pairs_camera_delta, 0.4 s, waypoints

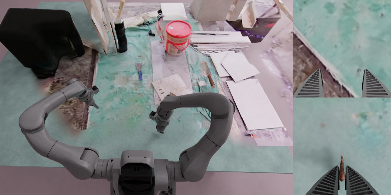R 104 244 1186, 1 51 86, 57 -71 42, 15. L -418 44 1255, -6 28 96, 71 69 -16, 99. Camera 1187, -1 -52 -86

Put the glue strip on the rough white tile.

R: position x=+86 y=-121 z=+44 rotation rx=+2.5 ry=-2.4 rz=-6.1 grip=-7 | L: position x=+0 y=+0 z=+0 rotation rx=+0.1 ry=+0.0 rz=+0.0 grip=+1
